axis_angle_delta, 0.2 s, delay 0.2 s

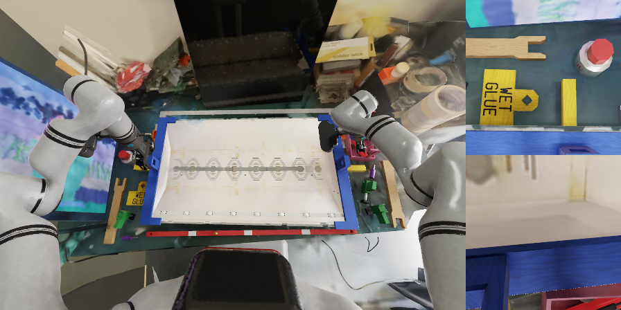R 439 -428 67, 8 -50 -86, 99 -2 11, 20. L 357 320 158, 0 15 -99, 100 0 0, 56. Camera 146 -4 750, 35 6 -94, 2 -100 -6

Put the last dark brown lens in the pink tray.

right position: -0.7 -0.9 -2.5; rotation: -0.27 -0.66 -0.70 0.1; gripper: 0.0
left position: 0.0 0.0 0.0; gripper: 5.6
